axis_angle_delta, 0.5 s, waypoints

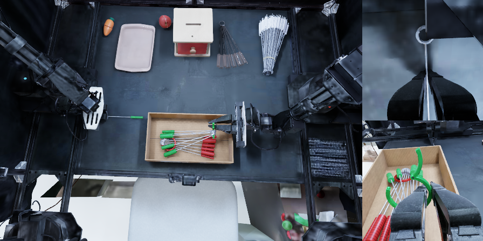R -135 -71 97, 1 100 -9, 100 -1 -2, 3. L -95 326 14, 0 2 -100, 100 -1 0, 1. Camera -312 20 831, 25 2 -97, 4 -100 -1

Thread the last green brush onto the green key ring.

right position: -0.1 0.0 0.0; rotation: 0.67 -0.18 -0.73 0.7; gripper: 0.0
left position: -1.5 -0.9 7.8; rotation: -0.34 0.17 0.92 1.2; gripper: 0.0
